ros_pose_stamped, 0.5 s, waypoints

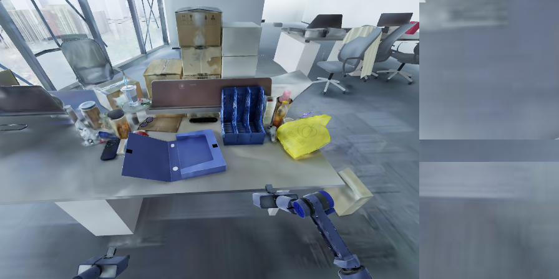R 622 -248 23, 60 8 -80, 8 -100 -5, 82. L 425 418 -169, 49 -1 -87, 0 -100 1, 82. Base. Camera 214 0 741, 74 0 -67, 0 -100 0
right_pose: {position: {x: 0.6218, y: -0.2477, z: 0.0229}, orientation: {x: -0.947, y: -0.029, z: -0.317, w: 0.034}}
right_gripper: {position: 0.0820}
left_pose: {position: {x: 0.4248, y: 0.4177, z: -0.1686}, orientation: {x: 0.967, y: 0.002, z: 0.254, w: 0.007}}
left_gripper: {position: 0.0819}
base: {forward: 0.0000, left: 0.0000, turn_left: 0.000}

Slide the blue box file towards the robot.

right_pose: {position: {x: 0.6617, y: -0.2115, z: 0.1109}, orientation: {x: -0.933, y: -0.031, z: -0.359, w: 0.004}}
left_pose: {position: {x: 0.4250, y: 0.4172, z: -0.1686}, orientation: {x: 0.967, y: 0.002, z: 0.254, w: 0.006}}
base: {forward: 0.0000, left: 0.0000, turn_left: 0.002}
